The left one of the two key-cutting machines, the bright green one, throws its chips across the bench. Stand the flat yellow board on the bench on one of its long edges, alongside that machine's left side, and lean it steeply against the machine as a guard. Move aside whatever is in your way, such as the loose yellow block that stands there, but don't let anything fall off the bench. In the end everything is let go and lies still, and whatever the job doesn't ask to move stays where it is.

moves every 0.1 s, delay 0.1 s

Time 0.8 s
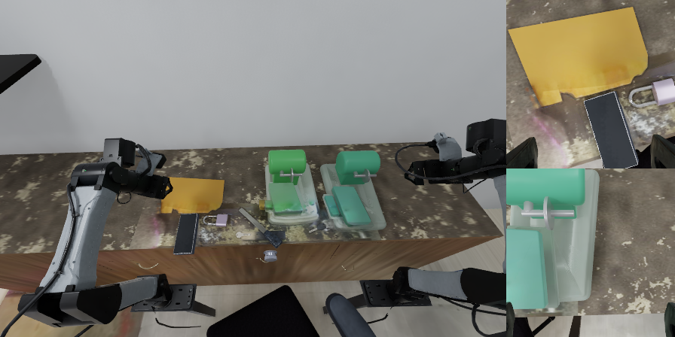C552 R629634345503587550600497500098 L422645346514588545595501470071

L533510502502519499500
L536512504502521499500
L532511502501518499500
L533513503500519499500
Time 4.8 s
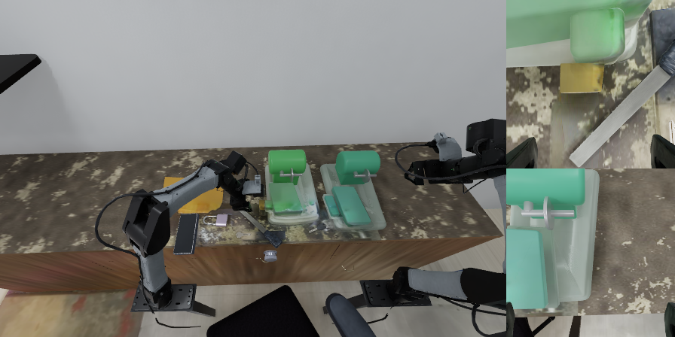C552 R629634345503587550600497501098 L493685351547588498499499400071

L507496503
L505495502
L503496502
L502498501
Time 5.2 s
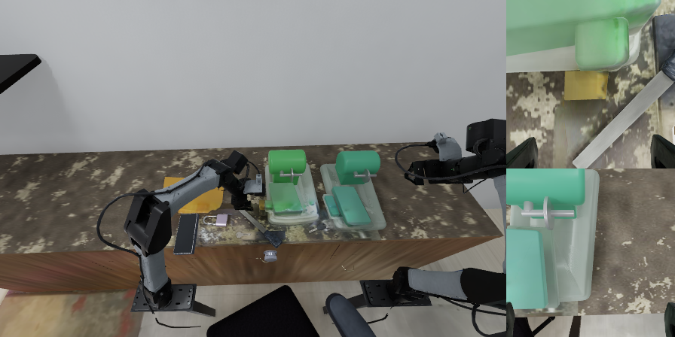C552 R629634345503587550600497501098 L495684352548588499499499400071

hold
hold
hold
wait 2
L506514502499501500500
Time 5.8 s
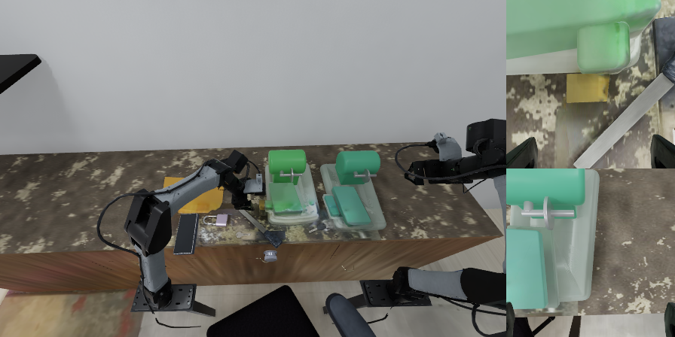C552 R629634345503587550600497501098 L495684352549587499499499400071

L511527504500502500500
L510529501
L509531496498501502500
L509533494497501502500
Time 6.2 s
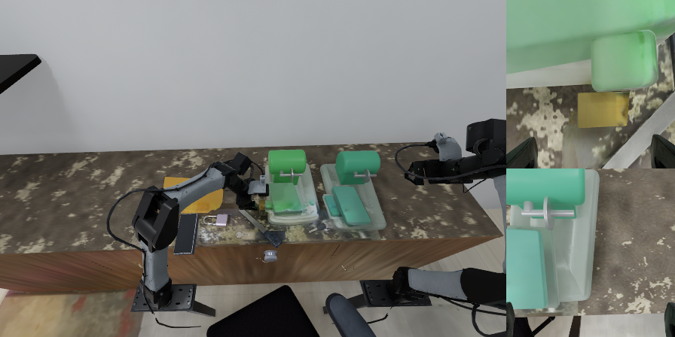C552 R629634345503587550600497501098 L500690355551586501497503400071

L509540492496500503488
L508545490495500504488
L502533489496499504460
L496521490496499504461
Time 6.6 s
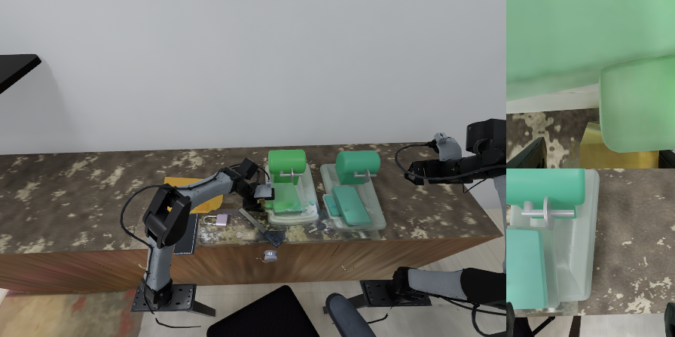C552 R629634345503587550600497501098 L506698355552586500496502400051

L492512493497499504479
L491510494498499503488
L492510494498499503488
L491510494498499503488
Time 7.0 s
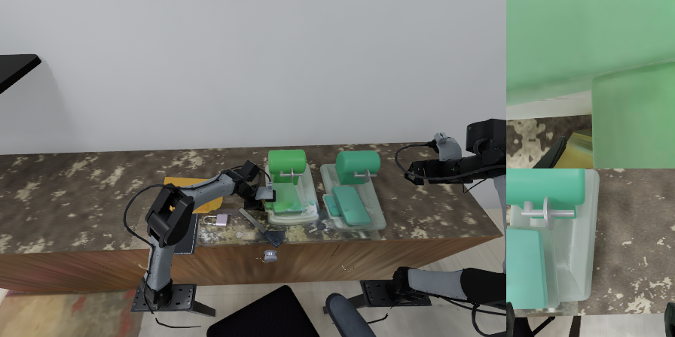C552 R629634345503587550600497501098 L506700355551586499496501400033

L490496494498499503490
L489482494498499503490
L485464495498499503490
L485447500
L493449507505500497490
L497457512508500495490
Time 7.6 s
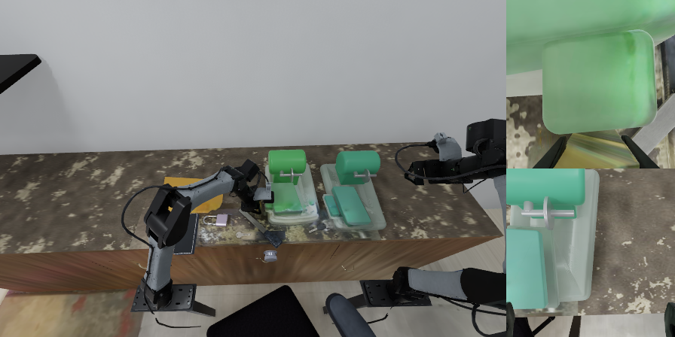C552 R629634345503587550600497501098 L502696350545589492496492400033

L497472508507500496490
L496482504504500498490
L496483504504500499490
L496483504504500499490
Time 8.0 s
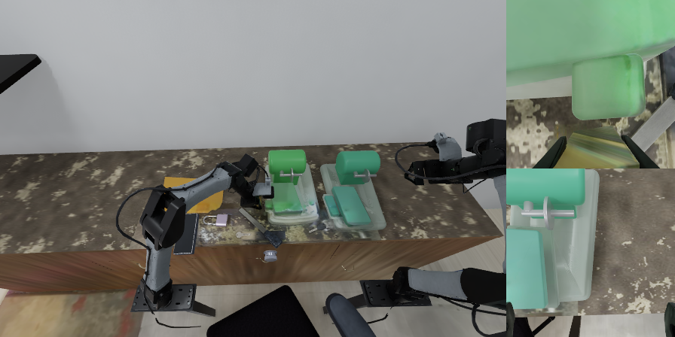C552 R629634345503587550600497501098 L503691352548588494497495400033

L496484504504500498490
L498486505504500498490
L499493503
hold
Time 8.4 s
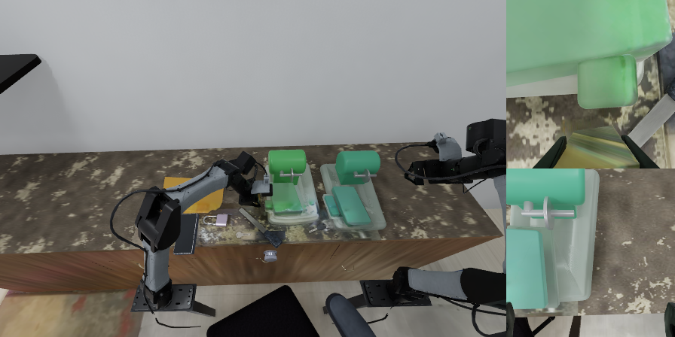C552 R629634345503587550600497501098 L502686353549587497497499400033

L500502500
L500502500
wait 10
L486504494
L473506488
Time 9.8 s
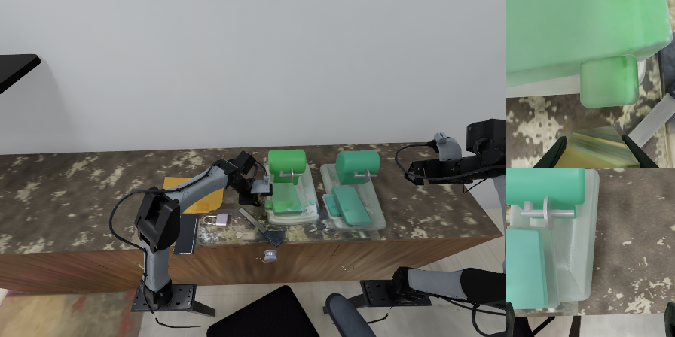C552 R629634345503587550600497501098 L502686353549587498497499400033

L460508482
L467503485
L469505484
L468511481
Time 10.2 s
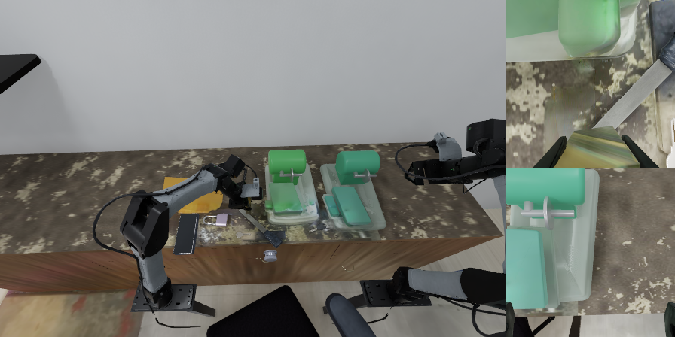C552 R629634345503587550600497501098 L491688350548588499498500400033

L462516477
L473511483
L480518486
L483527486499502498490
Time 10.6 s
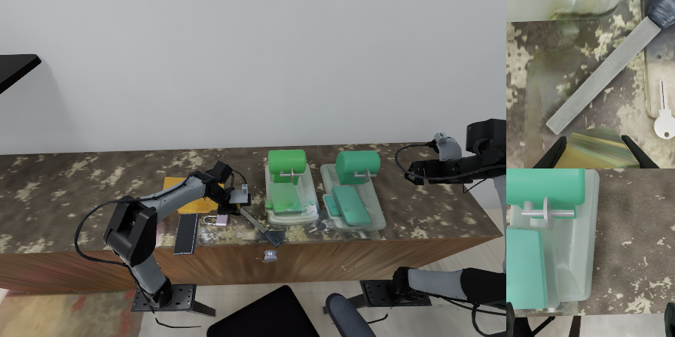C552 R629634345503587550600497501098 L481692346548588500498500400033

L484526485497502499490
L489521487497502500490
L497515491
L498516491
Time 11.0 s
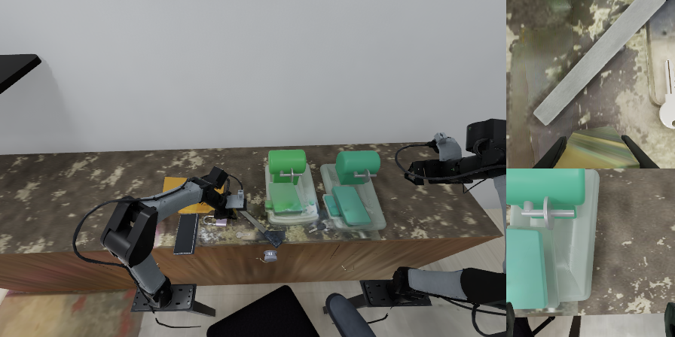C552 R629634345503587550600497501098 L478698345548588500497501400033

L497517489496501499490
L497514490496500499526
L497513489495500500526
L496511489495500500517
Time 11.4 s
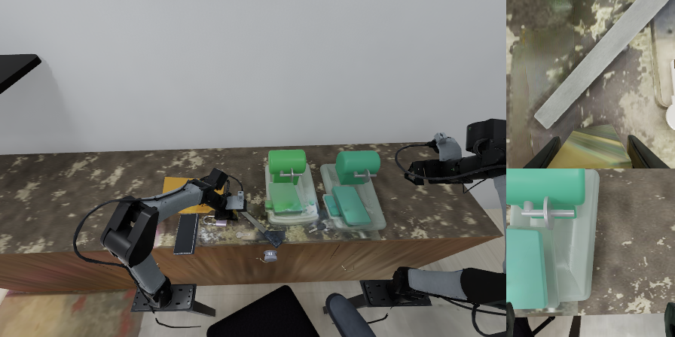C552 R629634345503587550600497501098 L478699345549587501497503400050

L496509489495500500500
L491488490495500500500
L487467490495500500500
L484456511499500502539
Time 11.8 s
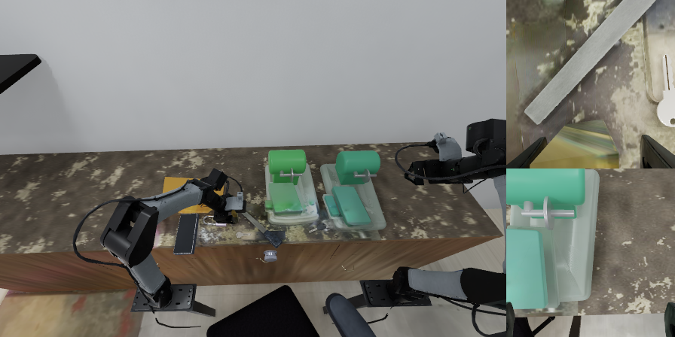C552 R629634345503587550600497501098 L476699342547588496497497400058

L486452535505500502539
L486475544505500505519
L485501543502501509500
L485519538498501512500
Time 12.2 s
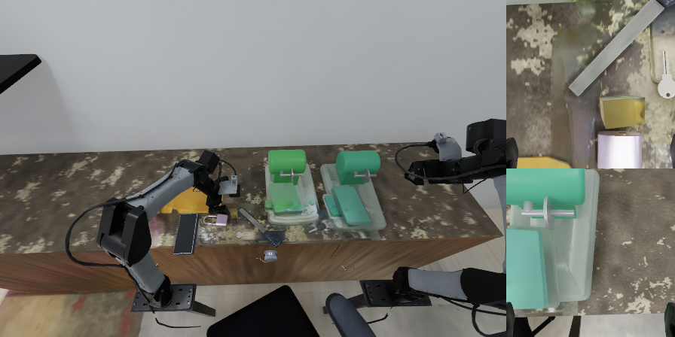C552 R629634345503587550600497501098 L471683353545589501499501400096

L485524537498500513500
L487523538499500512500
L488523536500500511500
L490521524499500509500
